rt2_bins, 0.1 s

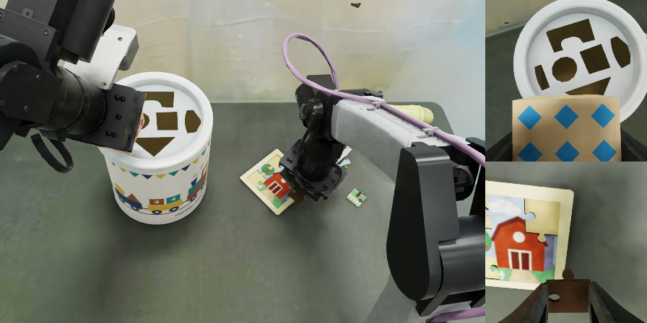R 320 -196 59, 0 1 -100, -68 -73 -1, 28. L 302 105 302, 50 -14 -86, -27 -96 0, 55. Camera -3 -3 713, 50 -11 -86, -5 -99 10

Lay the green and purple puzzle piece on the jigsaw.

0 132 129 127 128 127 126 191 122 131 127 128 127 128 112
